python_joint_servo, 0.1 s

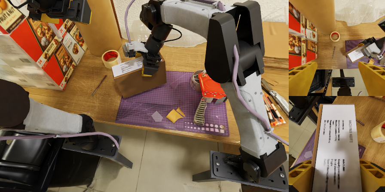R joints 41 136 123 -73 -33 -76, 297 121 134, -33 45 -83, 87 49 -7, 62. L joints 13 77 98 -84 6 12, 273 303 350, 47 0 -88, -2 -100 -1, 94. Camera -88 -7 581, 49 17 -85, 18 -98 -9
right.servo_j([0.722, 2.372, 2.139, -1.279, -0.579, -1.326])
right.gripper.move(0.062)
left.servo_j([0.219, 1.342, 1.709, -1.469, 0.108, 0.214])
left.gripper.move(0.094)

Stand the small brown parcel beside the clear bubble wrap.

right.servo_j([0.719, 2.377, 2.286, -1.357, -0.615, -1.337])
right.gripper.move(0.055)
